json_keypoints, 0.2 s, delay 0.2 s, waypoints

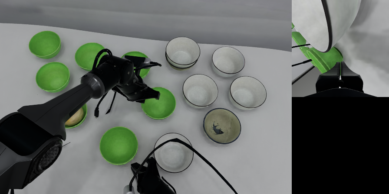R 250 29 45, 55 60 -58, -71 -3 -70, 0. L 464 37 55, 12 -24 -96, 18 96 -22, 4. Camera 163 -7 751, 40 4 -91, 11 -99 0
{"right": {"points": [183.5, -42.6, 115.1, 257.1, 29.2, 52.5, 242.9, 28.7, 38.4]}, "left": {"points": [450.3, 66.0, 171.0, 466.3, 48.4, 52.8, 462.1, 25.8, 57.9]}}

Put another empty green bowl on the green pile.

{"right": {"points": [182.9, -42.5, 114.7, 257.1, 29.1, 52.5, 242.9, 28.8, 38.4]}, "left": {"points": [425.8, 88.3, 226.8, 442.9, 67.5, 109.4, 439.2, 48.4, 114.0]}}
